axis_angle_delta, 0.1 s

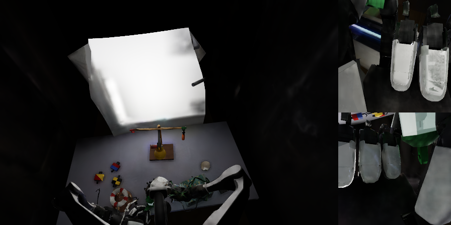R 237 72 62, -55 74 -38, -80 -60 -2, 46, tips 43 102 67, 45 31 75, 27 72 3, 40 72 -13, 54 69 -27. L 195 107 12, 57 -43 -70, -61 -79 0, 17, tips 30 -85 65, 28 -40 68, 28 -67 7, 43 -64 -4, 59 -60 -15. Camera -71 -33 1175, 65 -4 -76, -9 -100 -3

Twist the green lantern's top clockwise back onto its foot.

right position: -0.4 0.0 0.0; rotation: 0.02 0.11 -0.99 9.5; gripper: 2.6; thumb: 0.0 0.0 0.0; index: 0.0 0.0 0.0
left position: 0.0 0.0 0.0; gripper: 0.0; thumb: 0.0 0.0 0.0; index: 0.0 0.0 0.0
